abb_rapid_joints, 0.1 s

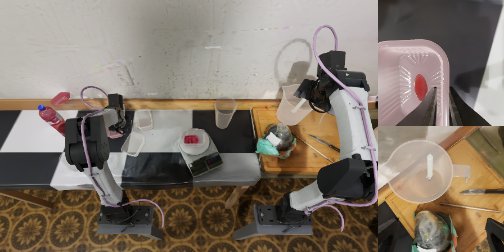R joints -8 89 97 -69 18 28, 355 -412 293, 42 -37 -83, -65 -76 1, 89. L joints 8 110 64 -21 -10 -2, 410 395 34, 36 22 -91, 23 -96 -15, 11. Camera -120 44 883, 53 2 -85, 0 -100 -2
T_ROB_R: MoveAbsJ [-7.7,89.3,97.4,-68.9,17.8,27.9], vmax, fine, tool0;
T_ROB_R: g_MoveTo 89.2;
T_ROB_L: MoveAbsJ [7.7,109.8,64.2,-21.2,-9.9,-2.2], vmax, fine, tool0;
T_ROB_L: g_MoveTo 10.9;

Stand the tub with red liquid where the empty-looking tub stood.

T_ROB_R: g_MoveTo 89.6;
T_ROB_L: MoveAbsJ [7.7,109.7,63.6,-21.1,-9.6,-1.8], vmax, fine, tool0;
T_ROB_L: g_MoveTo 0.7;
